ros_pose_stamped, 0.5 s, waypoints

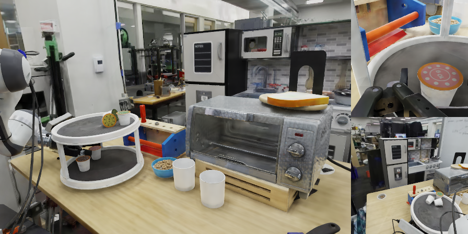R 525 328 64, 39 -90 -21, -92 -40 0, 72. Camera -31 -427 433, 81 52 -28, 53 -85 -5
pose: {position: {x: 0.5251, y: 0.3280, z: 0.0641}, orientation: {x: 0.649, y: -0.426, z: 0.529, w: 0.343}}
gripper: {position: 0.0723}

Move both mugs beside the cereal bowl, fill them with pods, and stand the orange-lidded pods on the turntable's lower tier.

pose: {position: {x: 0.4783, y: 0.3950, z: 0.0742}, orientation: {x: 0.671, y: -0.390, z: 0.545, w: 0.317}}
gripper: {position: 0.0718}
